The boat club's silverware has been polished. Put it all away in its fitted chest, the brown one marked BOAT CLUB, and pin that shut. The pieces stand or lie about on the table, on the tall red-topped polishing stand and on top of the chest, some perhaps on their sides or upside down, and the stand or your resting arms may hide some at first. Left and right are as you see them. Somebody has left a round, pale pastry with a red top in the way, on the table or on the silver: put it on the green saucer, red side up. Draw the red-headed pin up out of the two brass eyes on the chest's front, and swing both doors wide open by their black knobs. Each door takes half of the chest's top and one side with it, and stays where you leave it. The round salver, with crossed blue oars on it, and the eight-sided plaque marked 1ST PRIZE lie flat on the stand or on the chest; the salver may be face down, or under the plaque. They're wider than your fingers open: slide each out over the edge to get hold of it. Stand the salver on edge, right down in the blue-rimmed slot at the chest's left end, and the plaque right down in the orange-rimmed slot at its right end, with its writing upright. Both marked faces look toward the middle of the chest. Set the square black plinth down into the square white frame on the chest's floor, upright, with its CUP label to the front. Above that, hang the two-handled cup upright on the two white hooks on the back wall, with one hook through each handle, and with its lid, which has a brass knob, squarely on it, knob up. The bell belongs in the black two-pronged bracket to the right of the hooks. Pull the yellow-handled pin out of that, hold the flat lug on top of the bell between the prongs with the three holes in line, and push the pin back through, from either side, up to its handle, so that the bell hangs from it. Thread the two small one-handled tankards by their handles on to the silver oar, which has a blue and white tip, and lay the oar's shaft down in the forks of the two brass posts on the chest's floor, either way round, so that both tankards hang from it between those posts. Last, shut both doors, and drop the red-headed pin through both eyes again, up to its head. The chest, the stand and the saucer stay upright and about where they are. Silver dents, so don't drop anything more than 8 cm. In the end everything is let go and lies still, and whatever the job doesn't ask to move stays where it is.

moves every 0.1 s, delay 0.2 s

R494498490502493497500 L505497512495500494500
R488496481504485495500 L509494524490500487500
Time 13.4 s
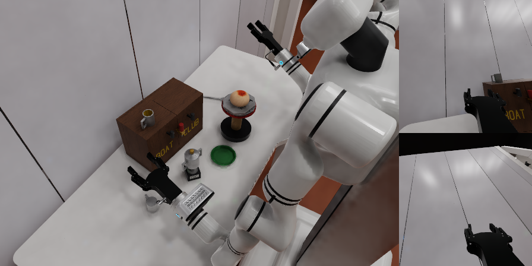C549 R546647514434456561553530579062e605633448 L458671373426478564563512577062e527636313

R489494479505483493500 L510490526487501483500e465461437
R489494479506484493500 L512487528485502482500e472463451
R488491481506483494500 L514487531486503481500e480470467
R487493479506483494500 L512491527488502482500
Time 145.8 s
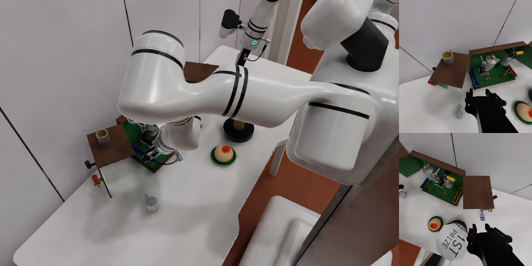C549 R528672464477597507518498598034e560541454 L466680382468585542579499561047e486562324

R503531516498501497500 L504516467502506501500
R502533511498500497500 L501520466502505502500
R499534511 L499522468503505502500
R499532507499500498500 L502523468502505501500
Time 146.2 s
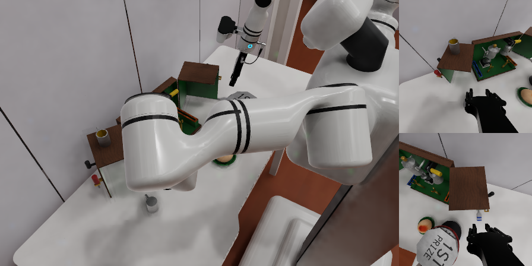C549 R527684472480598505520499598034e560551462 L466686370469581549584500553047e488571306

R501520504 L503516477500503501500
R501517503 L503514483500502500500
R499517504 L500512490502504501500
R500516503499500499500 L501515485501503501500
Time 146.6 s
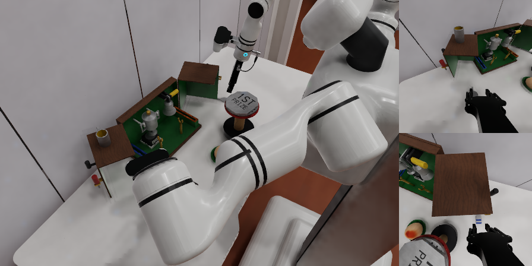C549 R525693475481598504520500598034e558561465 L466692362470579553587500549047e494580291

R500513502 L506515486501502499500
R500511503 L505511490501502499500
R501509501500500499500 L505511490
R501508501 L505510492500502500500
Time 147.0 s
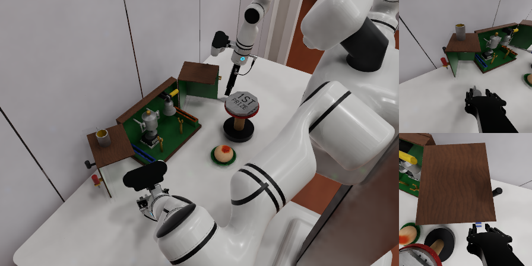C549 R525698476482598504521500598034e558567467 L465696358471577557589500546047e502589282

R500507501 L503507495
R501507501 L506510492
R500507501 L503507495501501499500e520519492
R501505500 L501504497e516515494
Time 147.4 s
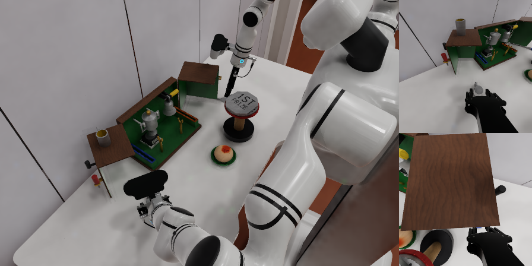C549 R524701477483598504521500598034e558569467 L465699356471577557590501544047e510596277

R501502499 L508506497
L503501500
hold
hold
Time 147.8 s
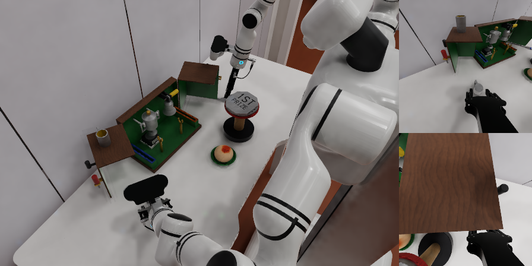C549 R524702477483598504521500598034e558572467 L466700355472576558590500544047e513601277

R499508500500501499500 L499509507
R497516501 L497518513
R499516499 L497516516
R501512498 L497511514
R499510499 L498506507500500501477
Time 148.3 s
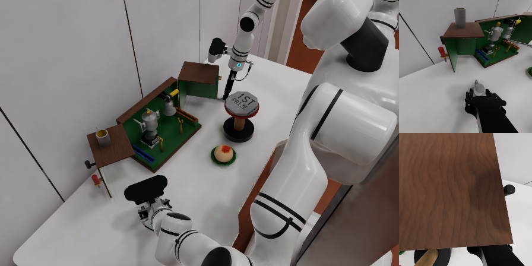C549 R523706478483599504522499598034e557575466 L465705358472577558590500544047e512604279

R499510500 L500501503500500500477
R500506499 L499493502500500500486
R501502499 L499489501500500500493
L497488500500501501493
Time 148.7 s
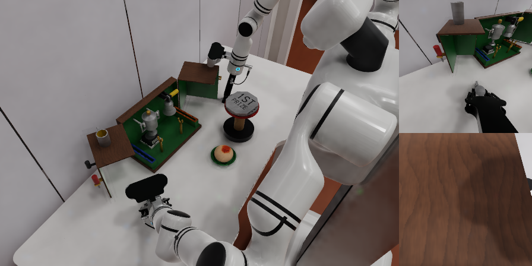C549 R523710478484599504522499598034e557579466 L465706360472577558589499545031e511605281

L496492500500500501493
L499494500
L499493501
L498492500
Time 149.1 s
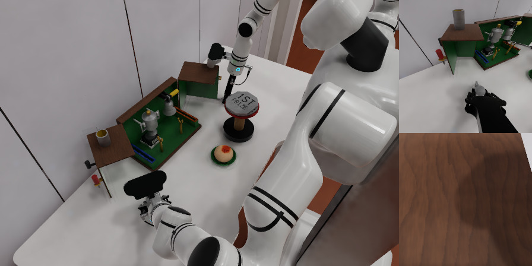C549 R523710478484599504522500598034e557579466 L465703360472577558590499544032e509601281

L498491501
L498492500
L497494501
L498497500
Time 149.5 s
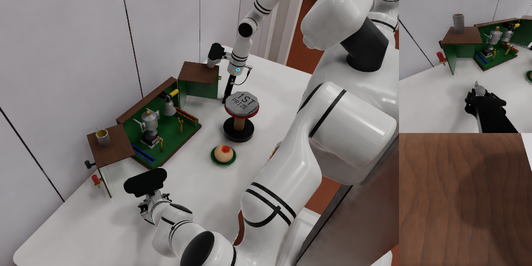C549 R523710478484599504522500598034e557579466 L464700360472577558590500544032e507598281

hold
hold
hold
R500501500
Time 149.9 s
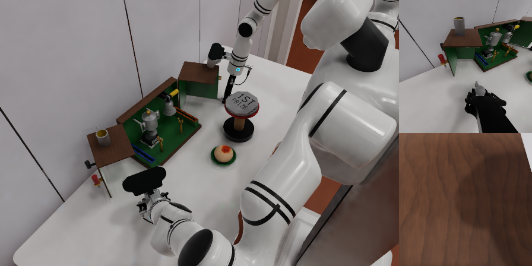C549 R523710478484599504522500598034e557579466 L464700360471577558590500544032e506597281

R500502500
R500503500
R500503500
R501503500
R501502500
R500502500
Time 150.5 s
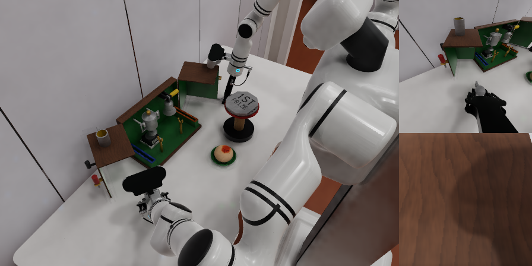C549 R523711478484599504522499598034e557580466 L464700360471577558590500544032e506597281

R500500500
hold
R500499500
R500498500
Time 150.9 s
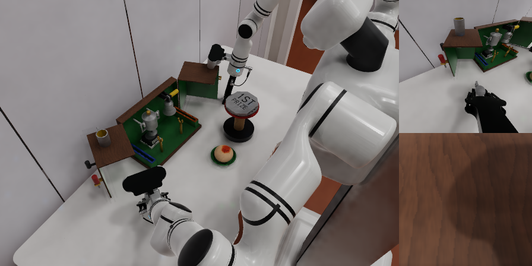C549 R523711478484599504522500598034e557581466 L464700360471577558590500544032e506597281

hold
R500499502500500500482
R500499502500500500482
R500499502500501500489
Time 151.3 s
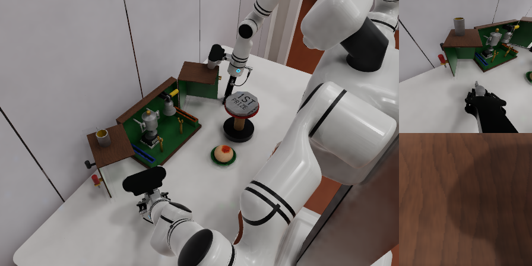C549 R523711477484599504521500598027e557580466 L464700360471577558590500544032e506597281

R500499501500500500493
R500500501500500500493
R499500500500500500493
R500496501
R501492503
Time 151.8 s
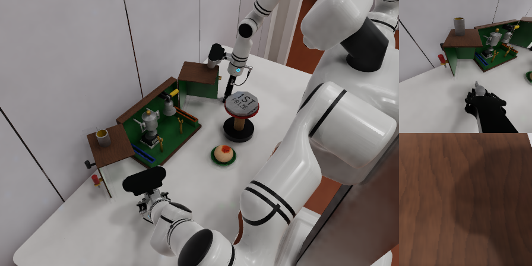C549 R523711478484599504522500598024e558579466 L464700360471577558590500544032e506597281

R505485505
R510481504
R512480505
R511479506
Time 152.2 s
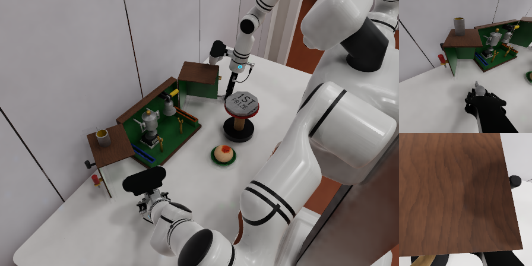C549 R526706478484599503522500598024e559575468 L464700360471577558590500544032e506597281

R506487505
R499495504
R498499501
hold
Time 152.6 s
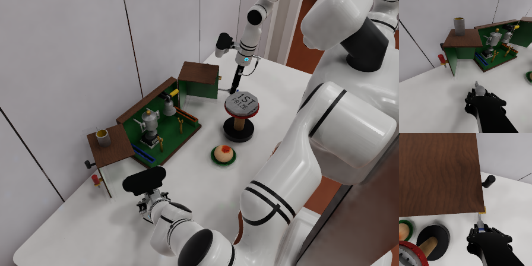C549 R529701480484599504522500598024e561569470 L464700360471577558590500544032e506597281

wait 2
R505487507500501500490 L502497508501501502490
R511475513500503500490 L504493515503501504490
R512469519501504501504 L501488521504501506490
R507480513 L497491513502499504490e484490513
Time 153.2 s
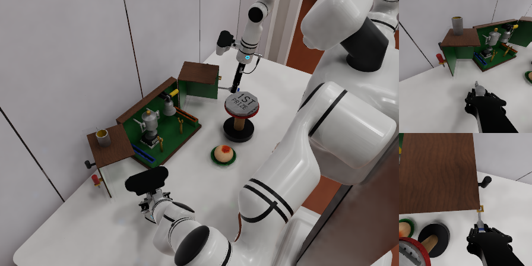C549 R532696482484599504523500597024e563565471 L466699362471575559590501543031e504595282

R505478507500501500490 L497490514502500504490
R506470503 L499489517503500505490
R505463506501500501504 L503489520504500504490
R502476505 L500492514503500503490
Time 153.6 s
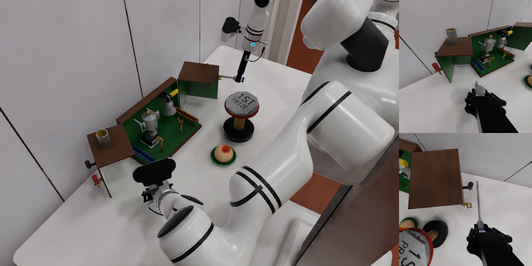C549 R535686485485599504525500597024e568556472 L467696368466572561590506543031e499593286

R500476501500499500490 L501493513502500503490
R502469498 L504492516503501503490
R501463499501498501504 L504489521504501504490
R500475500 L502493513503500503490
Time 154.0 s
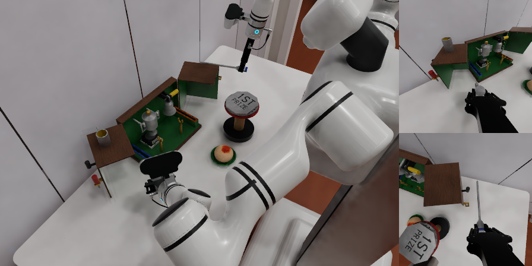C549 R536674486485599504524500597024e572546471 L467692374464568564590508543031e497593289

R496478493502496501490 L503493514503500502490
R495474484503493500490 L503491516503501504490e496504508
R491469480503492501490 L505489520504502504490
R487478476505490501490 L504487521505503504490
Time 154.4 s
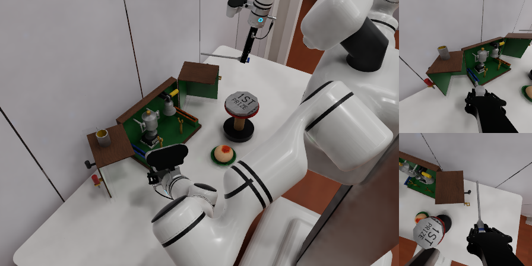C549 R536664482484599506518497598024e574536466 L469689380461563567590511543031e497595291

R485488470506488501490 L505487522505503504490
R485493469505487501490 L505489519505502503490
R486497471506488501504 L505488519505502503490
R485500470506488501500 L504487519505503503490
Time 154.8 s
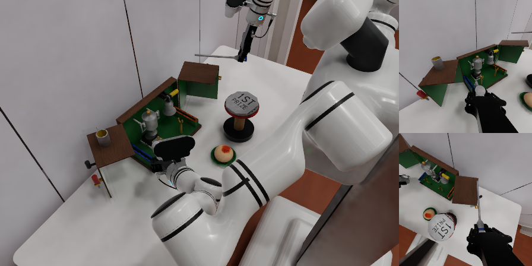C549 R531657471481598510503491600024e571529454 L470684388460557572591513540031e496597293

R486502470506487500490 L505488518505504503490
R486503471506488501490 L504488517505504503490
R486504469506487501490 L505488517506504502490
R487504471506488500490 L504488516505504502490
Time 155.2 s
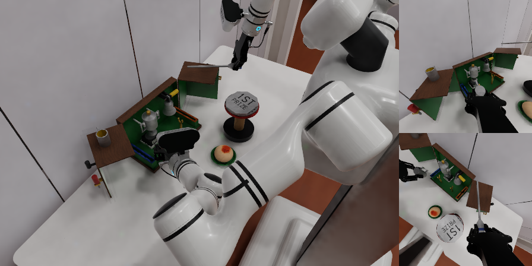C549 R525657459477596514487482598024e564528440 L472679395461549578592514536031e497600294

R486506471506489500504 L505489514505504502490
R485508470506488500490 L504488514506504502490
R486508472506488500493 L504490513505505502490
R492506484503493500493 L502495508502503501490
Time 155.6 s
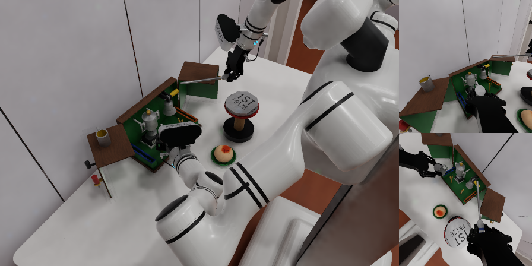C549 R519660446473595518471474592024e559531424 L473673401465541584594514532031e497601294

R494506487503495500493 L501495506502502501490
R493507487503495501490 L502494507503502501490
R492507485503494501490 L502494507503503502490
R494506489502496500490 L501495506502502501490
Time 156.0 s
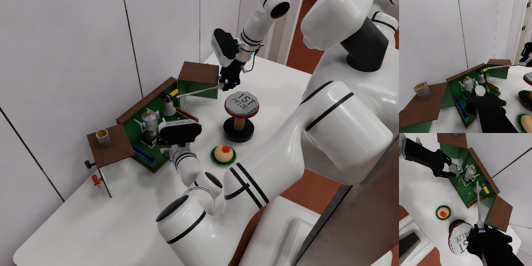C549 R516662439471594520462470587024e557534414 L474671404468538587595514529031e497602295

R495505491501497500490 L500496505501501501490
R497504494501498500504 L501497504502501500490
R497503494502498500490 L501497504
R496503494501498500493 L500497504501501501490e496498505
